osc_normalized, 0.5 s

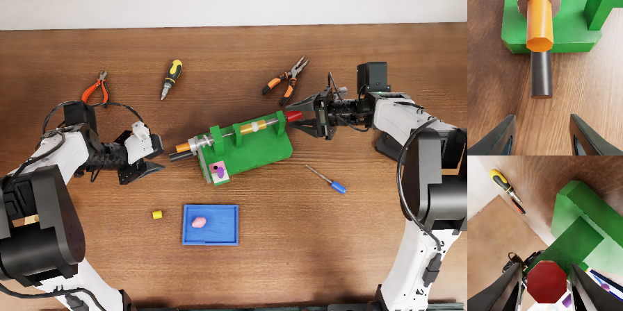R 442 -107 83, 18 88 -43, -68 -20 -70, 38. L 351 205 54, 19 -69 -70, -96 -27 1, 40. Camera 39 34 883, 36 0 -93, -2 -100 -1

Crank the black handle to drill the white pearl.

[0.000, 0.000, 0.000, 0.000, 0.000, 0.000, 0.19, 0.000, -0.038, -0.020, 0.005, -0.010, 0.009, 0.15]
